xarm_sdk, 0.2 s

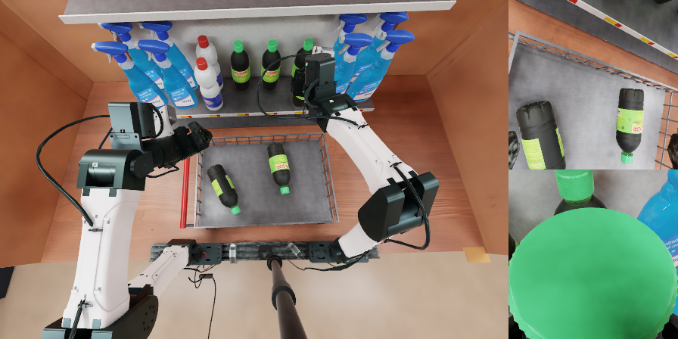R 535 -149 267, 86 -11 -50, -16 -99 -6, 64. L 298 188 300, 53 -33 -78, 20 -84 50, 93. Camera 64 27 792, 30 1 -95, -2 -100 -1
right.set_servo_cartesian([535.2, -149.0, 266.8, -173.0, -59.5, -15.2])
right.set_gripper_position(583)
left.set_servo_cartesian([298.4, 188.1, 299.6, 147.6, -22.0, 27.0])
left.set_gripper_position(844)

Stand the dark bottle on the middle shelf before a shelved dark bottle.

right.set_servo_cartesian([563.1, -153.4, 253.7, -181.4, -58.4, -7.4])
right.set_gripper_position(212)
left.set_servo_cartesian([293.2, 223.0, 298.1, 154.7, -32.6, 19.1])
left.set_gripper_position(846)
